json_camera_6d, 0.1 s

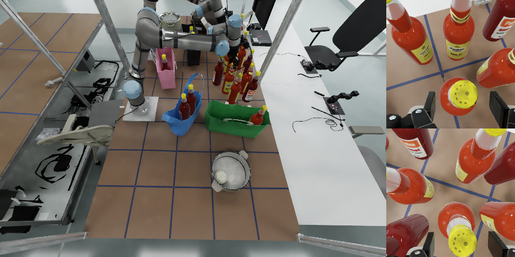R 289 -465 1123, 18 44 88, 31 82 -48, 65. L 286 -787 1314, 44 57 69, -31 82 -48, 65. Camera 1007, 1 -50 -86
{"right": {"position": [0.289, -0.465, 1.123], "rotation": [0.933, -0.360, -0.008, 0.312, 0.820, -0.479], "gripper": 0.065}, "left": {"position": [0.286, -0.787, 1.314], "rotation": [0.840, 0.001, -0.543, -0.311, 0.820, -0.480], "gripper": 0.065}}

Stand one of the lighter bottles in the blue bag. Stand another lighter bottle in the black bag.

{"right": {"position": [0.291, -0.453, 1.145], "rotation": [0.933, -0.359, -0.005, 0.313, 0.821, -0.478], "gripper": 0.066}, "left": {"position": [0.291, -0.774, 1.335], "rotation": [0.841, 0.002, -0.540, -0.310, 0.821, -0.480], "gripper": 0.066}}
